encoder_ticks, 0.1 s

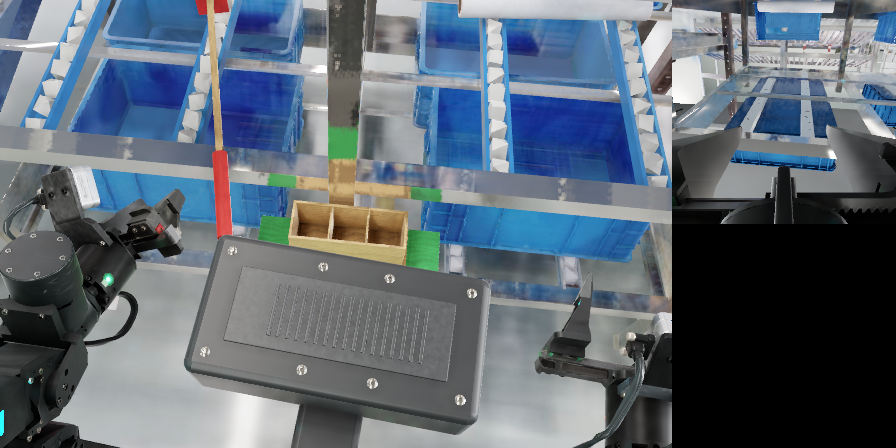R joints 1 3 0 0 1 -3, 247 -257 185, 100 -1 -7, 1 100 -4, 86. L joints 3 59 4 32 10 -31, 294 236 95, 91 -14 -38, -10 83 -54, 53. Camera 6 -24 767, 41 8 -91, 19 -98 0
2060,2086,2042,2051,2063,2011,86,2085,2722,2090,2417,2157,1701,53

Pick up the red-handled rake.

2060,2086,2042,2051,2063,2011,86,2093,2942,2119,2573,2203,1612,48
